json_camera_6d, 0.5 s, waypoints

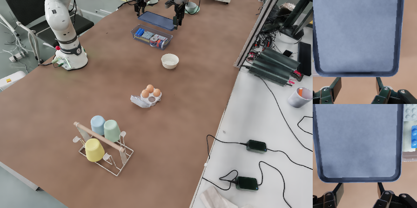R -128 -732 1449, -7 57 82, -51 68 -52, 65. L 164 -589 1356, 0 62 78, 50 -68 54, 65. Camera 848, 4 -59 -81
{"right": {"position": [-0.128, -0.732, 1.449], "rotation": [0.855, 0.458, -0.245, -0.514, 0.679, -0.524], "gripper": 0.065}, "left": {"position": [0.164, -0.589, 1.356], "rotation": [-0.866, -0.391, 0.313, 0.501, -0.679, 0.537], "gripper": 0.065}}

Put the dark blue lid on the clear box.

{"right": {"position": [-0.130, -0.664, 1.393], "rotation": [0.870, 0.420, -0.258, -0.491, 0.693, -0.528], "gripper": 0.065}, "left": {"position": [0.108, -0.534, 1.344], "rotation": [-0.873, -0.418, 0.250, 0.485, -0.695, 0.531], "gripper": 0.065}}
